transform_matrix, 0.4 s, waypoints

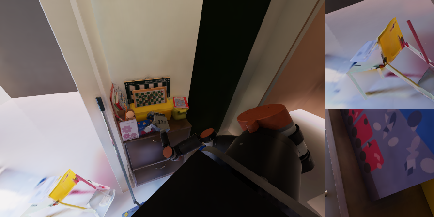R 667 -383 76, 49 29 -82, -50 86 0, 94, tips -100 -48 145, -133 -160 144, -106 -177 142, -77 -194 139. L 452 441 -158, 86 30 -40, 31 -95 -6, 144, tips -105 36 147, -157 205 127, -127 222 126, -95 235 127. Base. Head -42 34. Camera 111 -37 677, 62 -55 -56, -67 -75 0
right matrix: -0.708 -0.504 0.495 0.667 -0.414 0.864 0.288 -0.383 -0.572 -0.001 -0.820 0.076; gripper: 0.094; thumb: -0.100 -0.048 0.145; index: -0.133 -0.160 0.144; middle: -0.106 -0.177 0.142; ring: -0.077 -0.194 0.139
left matrix: 0.403 0.305 0.863 0.452 0.068 -0.950 0.304 0.441 0.913 -0.064 -0.404 -0.158; gripper: 0.144; thumb: -0.105 0.036 0.147; index: -0.157 0.205 0.127; middle: -0.127 0.222 0.126; ring: -0.095 0.235 0.127
base: 0.000 0.000 0.000
head: -0.735 0.591

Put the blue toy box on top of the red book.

right matrix: -0.708 -0.506 0.493 0.666 -0.416 0.863 0.287 -0.394 -0.571 -0.002 -0.821 0.076; gripper: 0.071; thumb: -0.100 -0.052 0.144; index: -0.121 -0.143 0.145; middle: -0.094 -0.160 0.142; ring: -0.066 -0.176 0.139
left matrix: 0.404 0.306 0.862 0.451 0.069 -0.950 0.305 0.441 0.912 -0.063 -0.405 -0.158; thumb: -0.105 0.035 0.147
head: -0.735 0.590
